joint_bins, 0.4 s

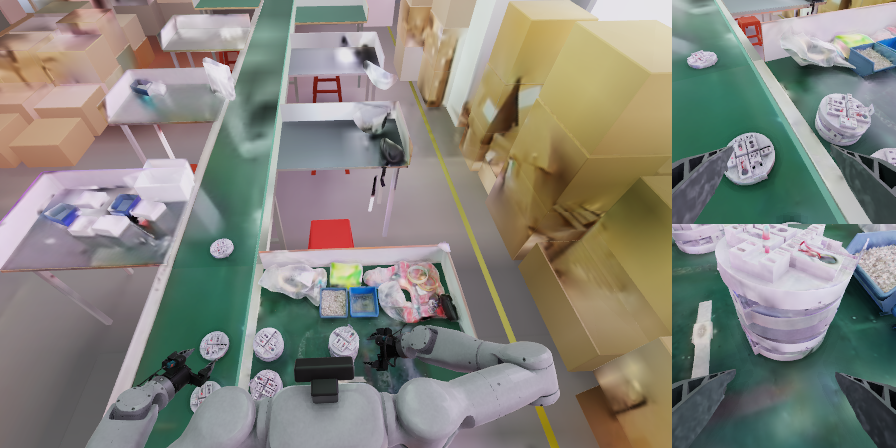R joints -13 -15 -38 -111 45 -3 18, 278 -141 43, 19 68 -70, 96 -27 0, 82. L joints 13 43 28 -119 -57 -5 -28, 239 400 164, 73 -32 -60, -41 -91 -1, 83. Camera -113 -18 1223, 64 -2 -76, -4 -100 -1

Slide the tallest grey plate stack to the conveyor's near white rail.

119 110 128 138 133 125 116 253 132 126 131 129 139 121 120 255
